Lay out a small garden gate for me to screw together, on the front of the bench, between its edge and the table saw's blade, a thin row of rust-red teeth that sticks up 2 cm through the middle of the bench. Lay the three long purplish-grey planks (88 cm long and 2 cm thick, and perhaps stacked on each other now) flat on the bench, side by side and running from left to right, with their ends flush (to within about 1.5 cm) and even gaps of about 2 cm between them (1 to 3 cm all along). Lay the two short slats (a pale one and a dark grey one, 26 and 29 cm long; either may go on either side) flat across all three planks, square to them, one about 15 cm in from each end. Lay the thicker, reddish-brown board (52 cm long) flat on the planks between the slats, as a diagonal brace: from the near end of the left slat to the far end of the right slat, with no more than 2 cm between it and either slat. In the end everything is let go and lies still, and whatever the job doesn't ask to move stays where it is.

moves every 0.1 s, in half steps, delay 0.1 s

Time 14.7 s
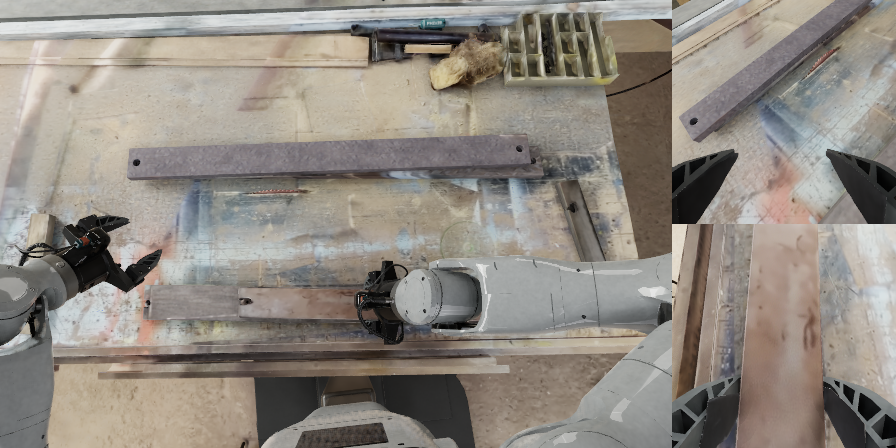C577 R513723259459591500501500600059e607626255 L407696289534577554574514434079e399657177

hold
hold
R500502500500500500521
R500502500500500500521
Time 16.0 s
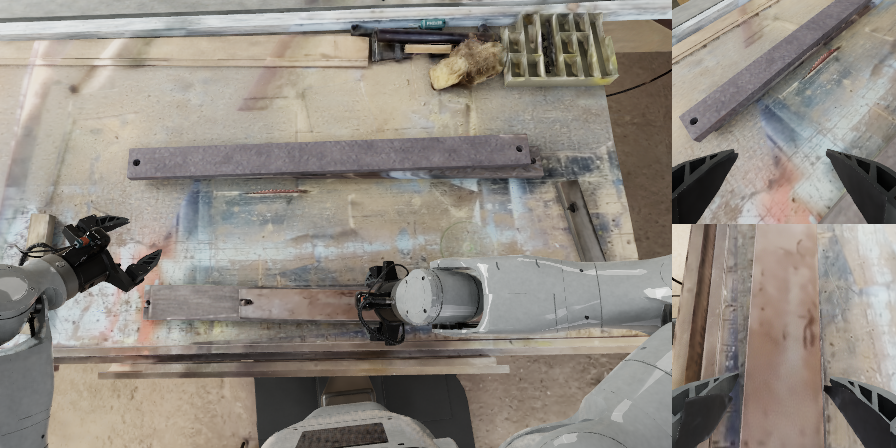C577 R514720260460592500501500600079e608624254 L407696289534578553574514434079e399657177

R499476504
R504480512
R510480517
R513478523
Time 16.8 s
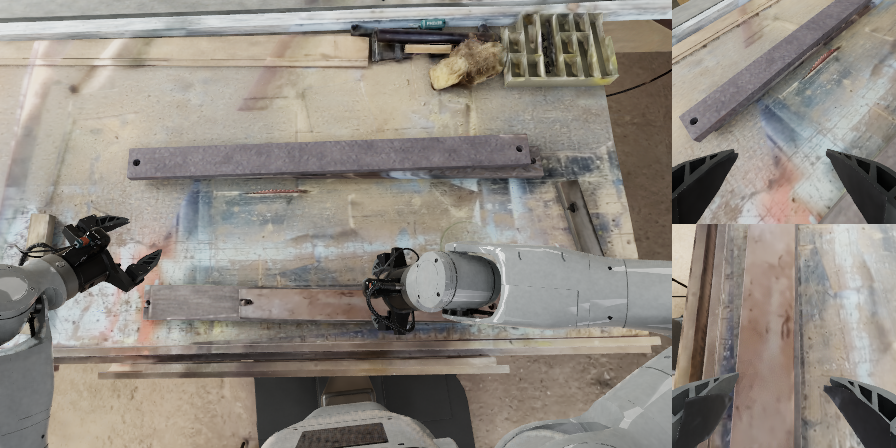C577 R517712265461592499501501600079e611618251 L407696289534578553574514434079e399657177

R511482519501500498500
R513484521
R514482522502500497500
R515480527
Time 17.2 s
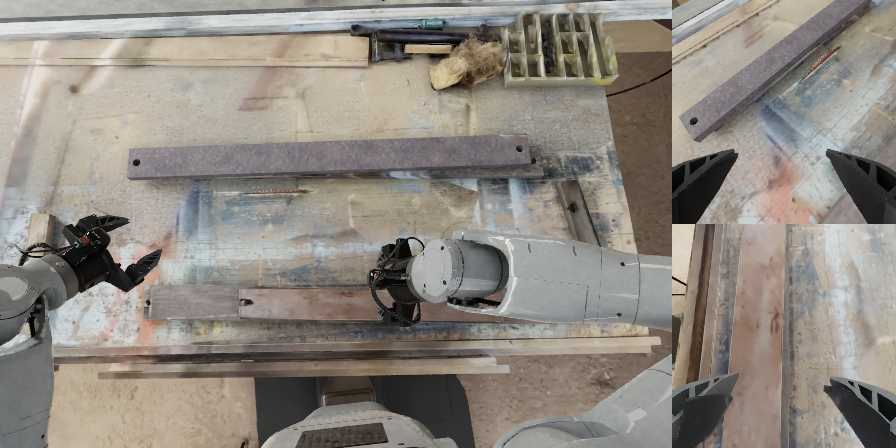C577 R520709268462592499501501600079e612615250 L407696289534578553574514434079e399657177

R514480526
R514480526
R514480526501500498500
R514480526
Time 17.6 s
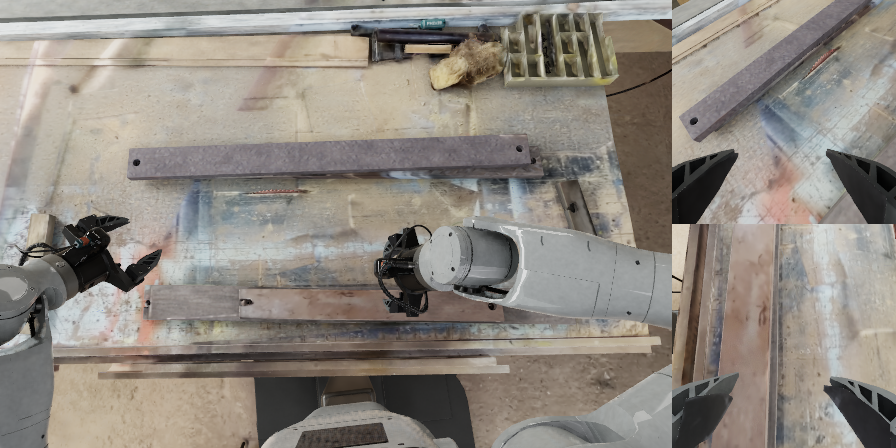C577 R522706272463593499501501600079e613613249 L407696289534578553574514434079e399657177

R514480526
R515480524502500497500
R514478526e499478497
R514478526e499478497
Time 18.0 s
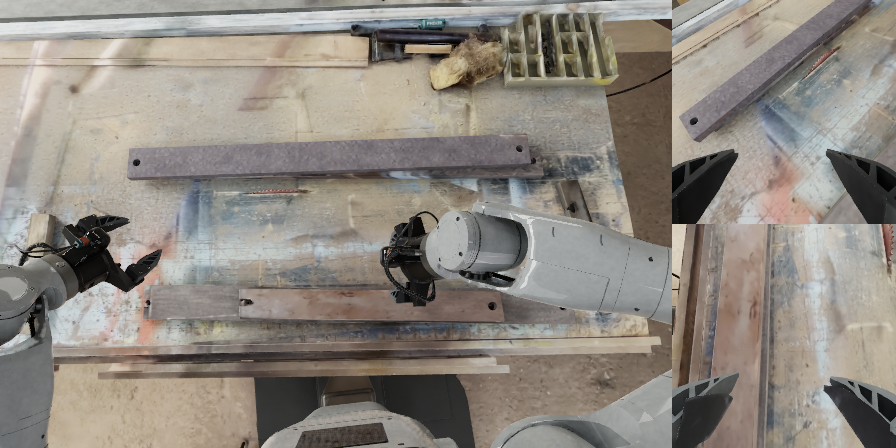C577 R525702276464593500501501600079e614611247 L407696289534578553574514434079e399657177

R515480524
R515480524
R515480524501500498500
R513480523
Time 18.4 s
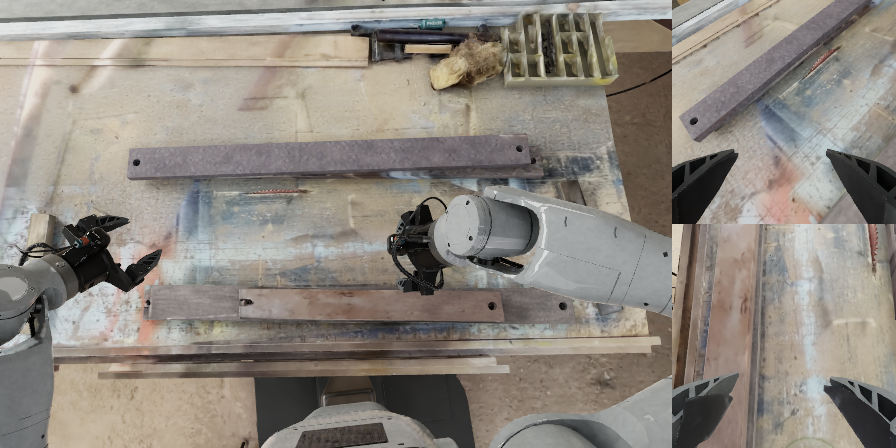C577 R528699280465594499500501600079e614608247 L407696289534578553574514434079e399656178

R513480523502500497500
R514482526 L502502504499502502500
R515484527 L504502505
R517486528501498498500 L503502507499502502500
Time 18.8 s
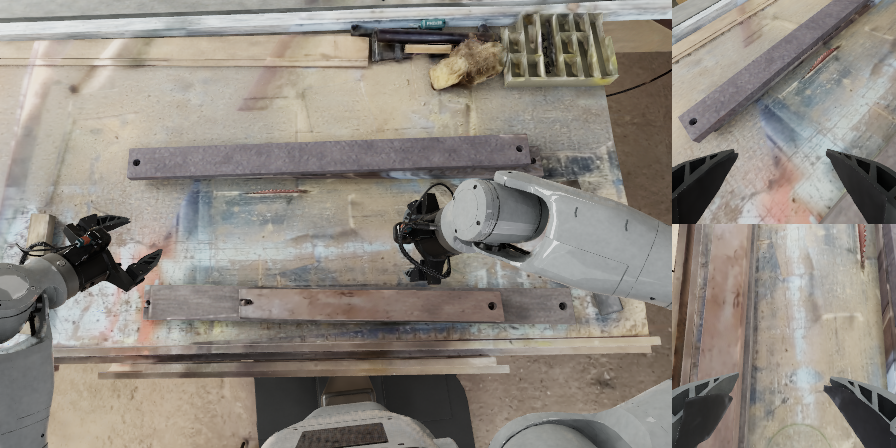C577 R531696285466594500500501600079e614607246 L407696290534578553573514433079e399656178

R518488527 L503504507
R515490524 L501504506499502502500
R513496523501500498500 L505504511496506502500
R515500524 L506506516498508503500
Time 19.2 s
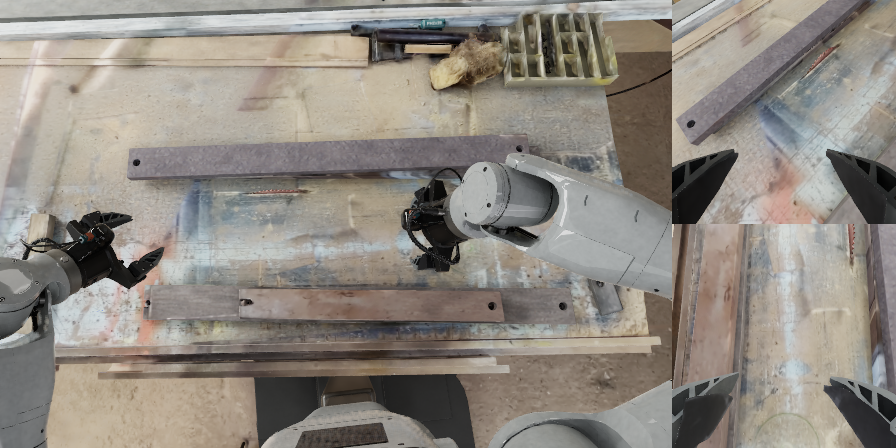C577 R534694289467594500500500600079e614606246 L407697291533579551571514431079e397655181

R517504526502500497500 L509506518498508503500
R518504527 L509508518495508504500
R518504524499498497500 L509506518497508505500
R518506524 L511508519498508503500
